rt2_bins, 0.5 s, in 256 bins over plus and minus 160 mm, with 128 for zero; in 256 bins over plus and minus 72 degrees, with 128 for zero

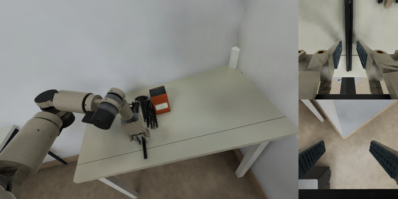R 450 -433 -202, 41 -2 -91, -1 -100 2, 76. L 488 340 27, 0 0 -100, 60 -80 0, 28. Base. Head 32 50. Camera 297 22 624, 51 49 -70, 47 -85 -25

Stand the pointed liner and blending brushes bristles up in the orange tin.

0 128 128 128 128 128 128 0 150 144 129 128 128 129 156 128 128 128 128 128
